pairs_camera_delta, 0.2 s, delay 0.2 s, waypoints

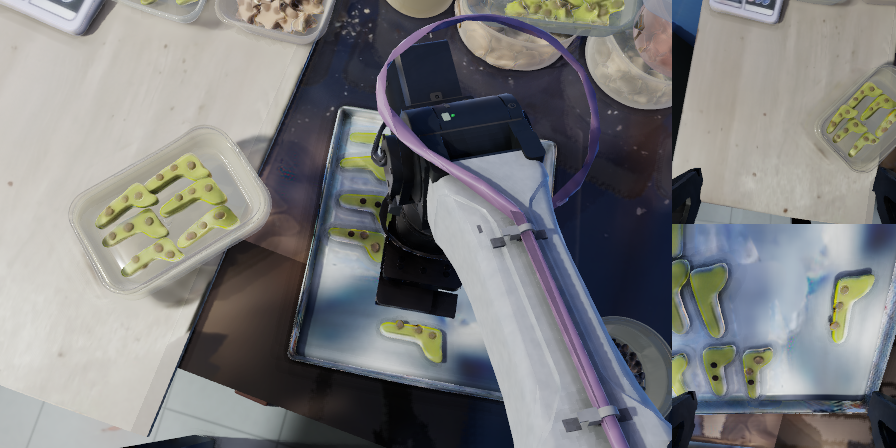R 79 25 646, 1 29 96, -18 94 -29, 88. L -339 -77 466, 8 -21 97, 98 19 -4, 90. Camera 756, 0 -27 -96

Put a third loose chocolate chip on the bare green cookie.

R: position x=+6 y=+5 z=-19 rotation rx=+1.1 ry=-0.2 rz=+0.7 grip=+1 | L: position x=+0 y=+0 z=+0
